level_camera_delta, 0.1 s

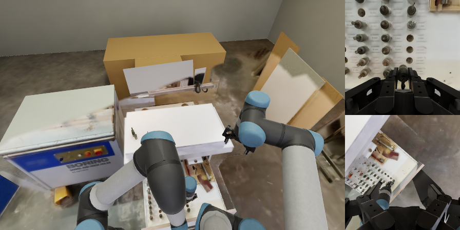R 295 674 432, 0 100 -3, 77 -2 -63, 85. L 89 1156 342, -1 100 0, 98 1 19, 17. Camera 987, 0 73 69, 100 0 0

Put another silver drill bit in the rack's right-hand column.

L518553504500500500483
